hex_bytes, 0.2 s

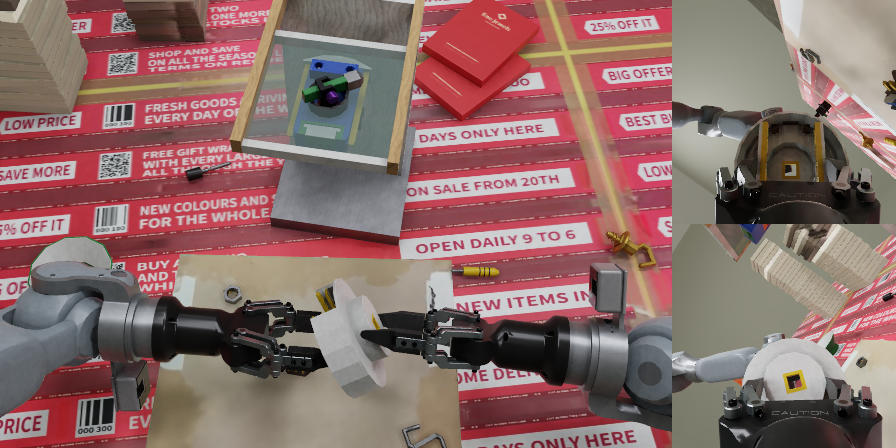R 38 700 295, -98 7 17, 15 79 59, 68. L 6 715 285, 100 1 -7, 5 65 75, 72. Camera 840, 0 86 51, 100 0 0

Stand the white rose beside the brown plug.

80380B7FF7FA8067FD2D08008008008057F780270F
